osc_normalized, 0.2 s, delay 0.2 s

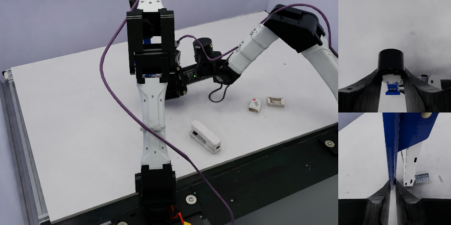R 364 147 46, 16 97 -17, 87 -22 -45, 9. L 485 131 205, 60 -15 -78, -25 -97 0, 30. Camera -425 479 755, 67 -31 -67, -42 -91 0

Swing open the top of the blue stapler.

[-0.020, 0.003, 0.051, -0.090, -0.354, 0.029, 1.00, -0.186, 0.064, 0.078, -0.036, -0.071, 0.016, 1.00]
